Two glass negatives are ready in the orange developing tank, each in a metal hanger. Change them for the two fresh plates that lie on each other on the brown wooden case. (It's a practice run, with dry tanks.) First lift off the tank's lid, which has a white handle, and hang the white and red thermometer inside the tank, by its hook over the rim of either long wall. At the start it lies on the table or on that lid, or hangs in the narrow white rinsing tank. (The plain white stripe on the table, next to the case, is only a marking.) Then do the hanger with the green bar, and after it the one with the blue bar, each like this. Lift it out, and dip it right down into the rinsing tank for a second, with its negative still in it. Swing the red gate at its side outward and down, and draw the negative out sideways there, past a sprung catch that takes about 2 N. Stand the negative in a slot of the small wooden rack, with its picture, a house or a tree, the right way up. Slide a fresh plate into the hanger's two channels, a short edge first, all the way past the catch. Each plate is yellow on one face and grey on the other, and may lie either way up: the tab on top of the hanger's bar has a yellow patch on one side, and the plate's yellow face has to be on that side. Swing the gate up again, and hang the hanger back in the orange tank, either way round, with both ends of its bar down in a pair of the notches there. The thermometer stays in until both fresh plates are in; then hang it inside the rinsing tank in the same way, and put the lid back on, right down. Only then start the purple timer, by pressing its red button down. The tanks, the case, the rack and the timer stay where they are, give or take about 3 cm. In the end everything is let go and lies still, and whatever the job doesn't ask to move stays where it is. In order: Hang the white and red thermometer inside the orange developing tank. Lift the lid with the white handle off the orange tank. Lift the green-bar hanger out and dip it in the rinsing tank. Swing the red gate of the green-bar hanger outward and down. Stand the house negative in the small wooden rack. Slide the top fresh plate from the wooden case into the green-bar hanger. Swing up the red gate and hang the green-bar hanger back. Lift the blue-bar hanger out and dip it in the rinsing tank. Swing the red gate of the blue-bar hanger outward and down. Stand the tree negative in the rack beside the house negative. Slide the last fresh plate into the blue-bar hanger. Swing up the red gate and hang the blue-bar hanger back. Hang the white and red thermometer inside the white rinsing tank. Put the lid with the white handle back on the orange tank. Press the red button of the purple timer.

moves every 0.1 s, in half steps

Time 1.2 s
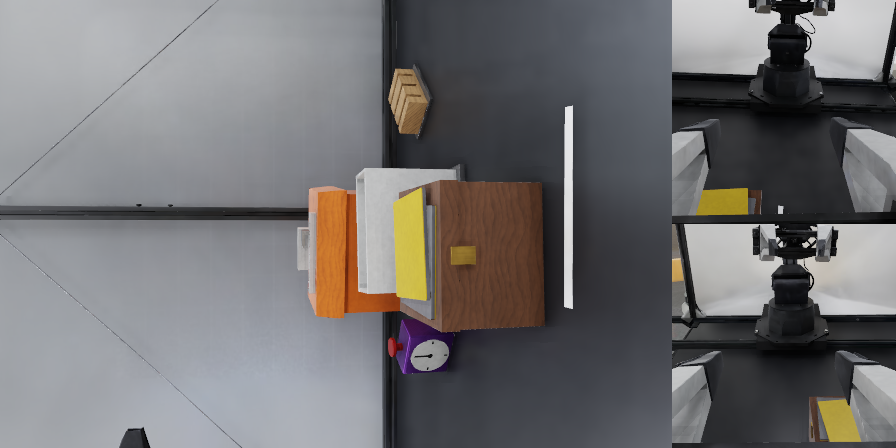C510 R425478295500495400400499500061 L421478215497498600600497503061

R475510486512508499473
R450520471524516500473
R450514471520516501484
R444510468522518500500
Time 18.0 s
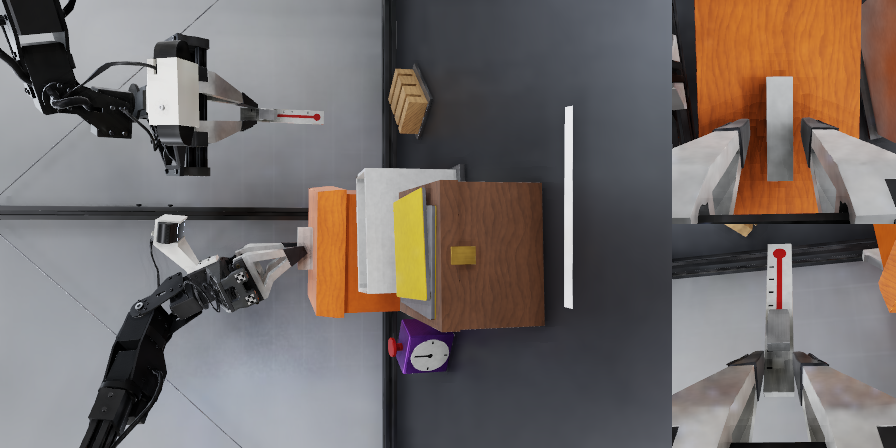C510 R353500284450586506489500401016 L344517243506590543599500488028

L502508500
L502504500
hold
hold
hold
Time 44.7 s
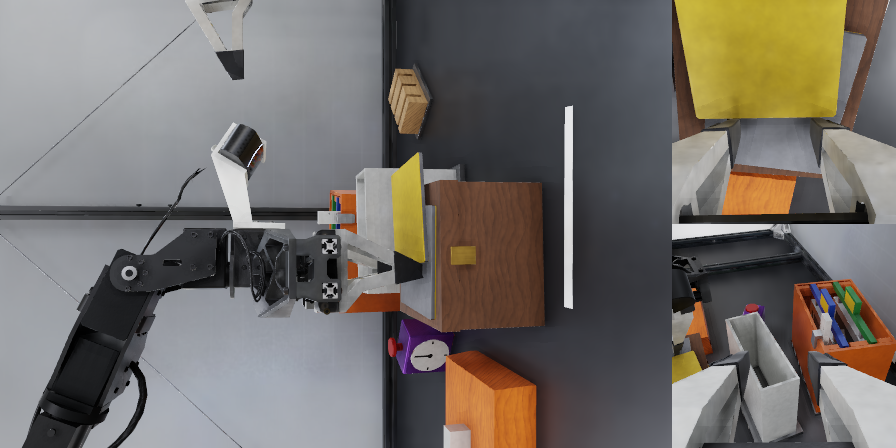C510 R380497287467518408406495533032 L405534241499600500599501514038

hold
hold
hold
L490458497500508500513
L481422491500516500513
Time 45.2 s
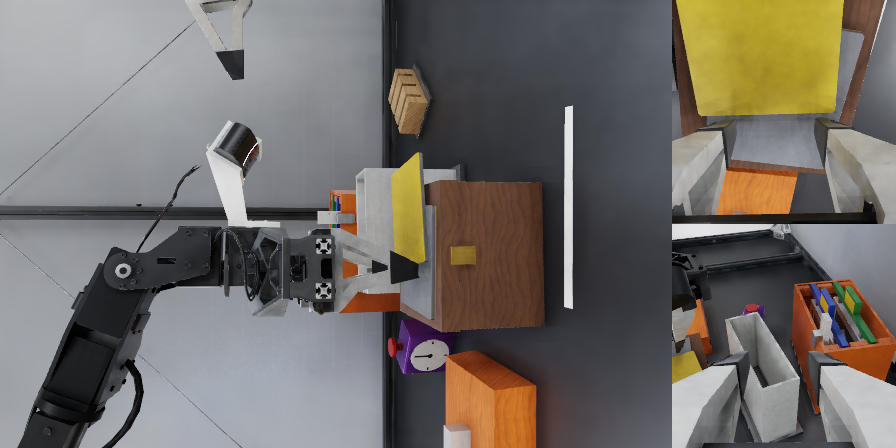C510 R380497287467518408406495533032 L404531241499600499599501511046

L466408494502528500508
L448412498504536500500
L440428500504540500500
L438436500502542500500
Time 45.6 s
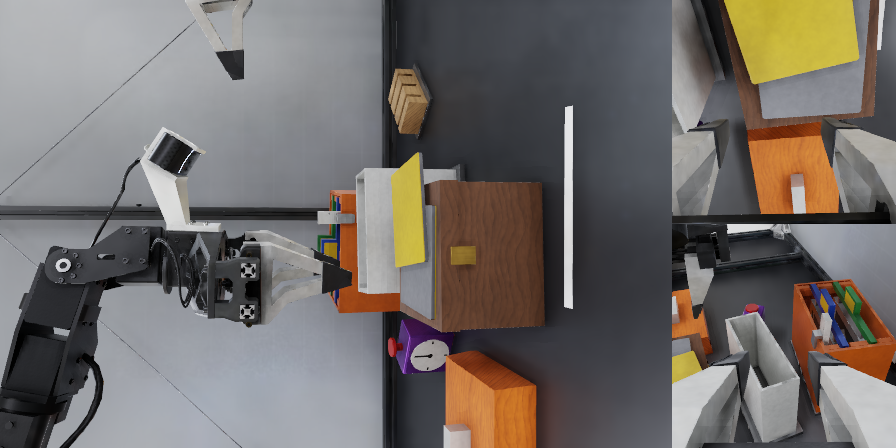C510 R380497287467518408406495533032 L397519240499600499599501487051

L442450500502542500500
L442462498502540500500
L442482500502540500500
L442494500500542500500
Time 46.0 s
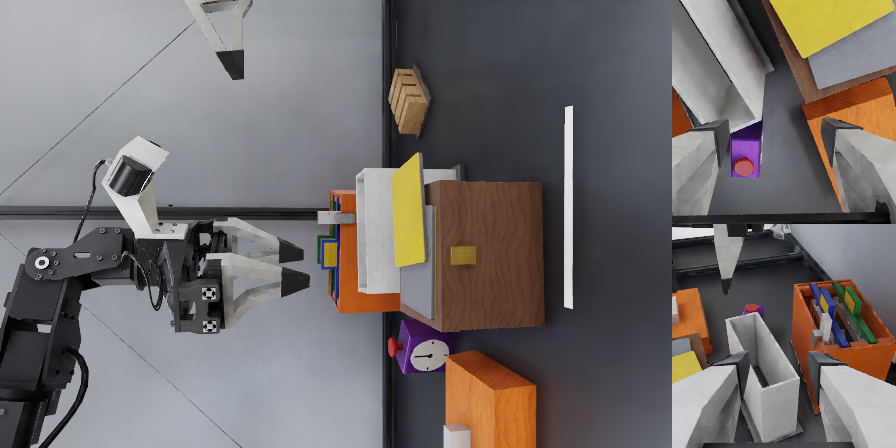C510 R380497287467518408406495533032 L388513241499600501593501464051

L440502500500542500500
L440506500500542500500
L442506500498542500500
L442506498498542498500
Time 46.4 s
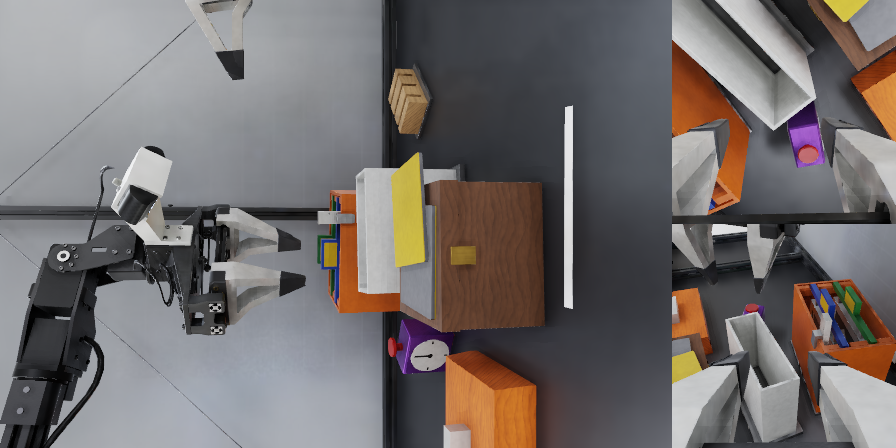C510 R380497287467518408406495533032 L377513241500600501577501437051

L440506498498542498500
L442504500500542498500
L442506500500540498500
L444504500500542498500
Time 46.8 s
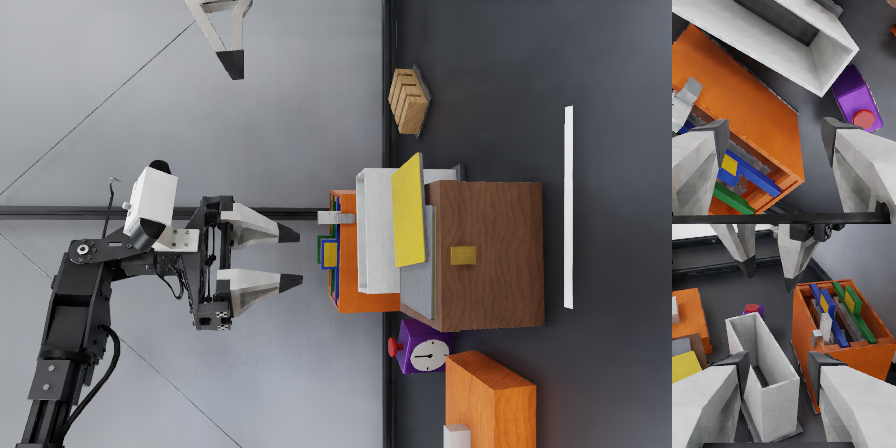C510 R380497287467518408406495533032 L368514241500600501557501418051

L442504500500542500500
L442506498500542498500
L440504498500542498500
L442504498500542498500
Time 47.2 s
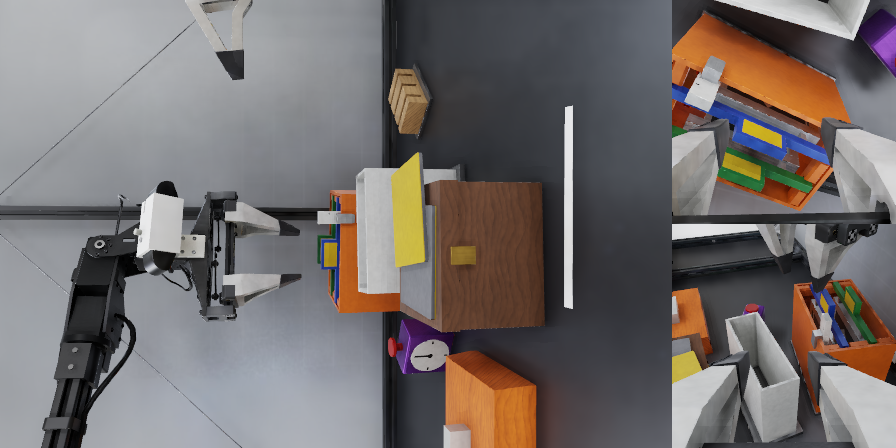C510 R380497287467518408406495533032 L358514241501600501532501405051

L442504498500542498500
L444502498500542500500
L446504496500538498500
L454504495500534498500
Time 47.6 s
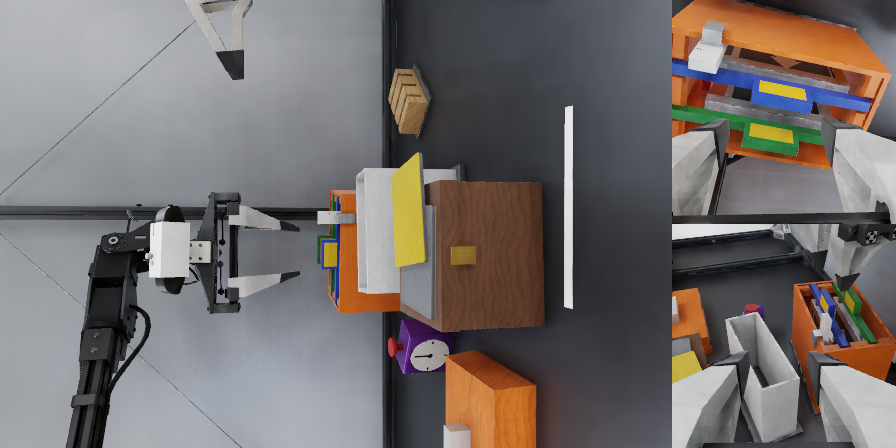C510 R380497287467518408406495533032 L348515242501600501507501400051

L460502495500526498500
L478498498500516498500
L484504499500512498500
L486508497502512498500
